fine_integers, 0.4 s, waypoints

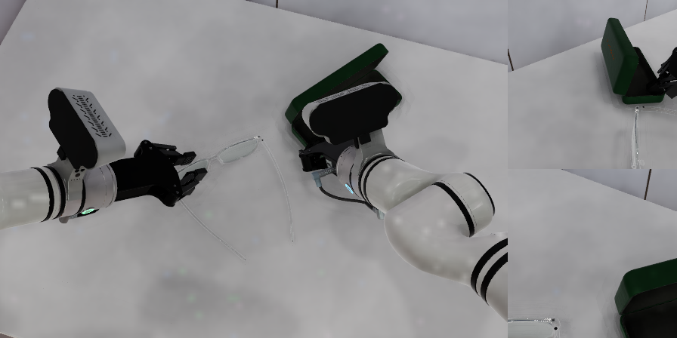R 497 12 19, 55 36 -76, 54 -84 0, 0. L 415 170 46, 55 -57 -61, -71 -70 0, 21. Camera 100 21 785, 40 8 -91, 20 -98 0
49700,1168,1881,-26595,-7837,-9857,0,41497,16951,4577,23495,-9867,11547,2136

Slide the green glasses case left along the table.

49588,1268,1916,-26557,-7857,-9897,0,41796,16802,4337,23443,-9819,11690,0
